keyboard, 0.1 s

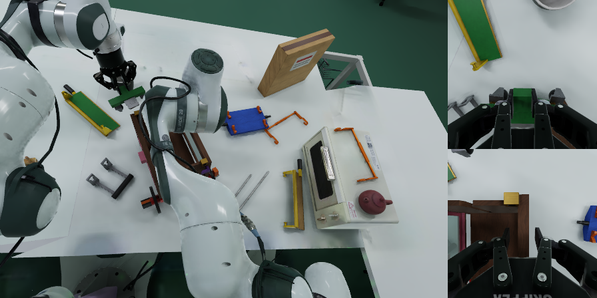R -8 680 446, -11 97 21, 90 1 43, 43. L -228 678 527, 11 98 -14, 78 0 62, 25. Camera 868, 17 89 43, 98 -19 0

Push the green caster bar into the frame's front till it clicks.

L> w1 x25
